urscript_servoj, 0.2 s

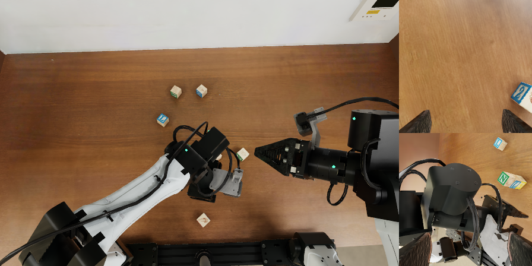R joints -2 55 66 -66 -53 20, 207 -114 318, 35 79 -51, 12 -58 -81, 60. L joints -47 93 62 -49 19 57, 179 -16 101, -12 -34 -93, -97 25 4, 59. Camera 69 30 787, 37 -2 -93, -3 -100 1
servoj([-0.0351, 0.9602, 1.1459, -1.1438, -0.9284, 0.3543]) # right
rq_move(103) # right
servoj([-0.8131, 1.6311, 1.0792, -0.8579, 0.3270, 0.9900]) # left
rq_move(104) # left

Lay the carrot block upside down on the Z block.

servoj([0.0878, 1.1083, 1.3160, -1.2553, -0.8097, 0.5040]) # right
rq_move(102) # right
servoj([-0.7918, 1.5451, 1.0075, -0.9264, 0.4088, 1.2837]) # left
rq_move(103) # left
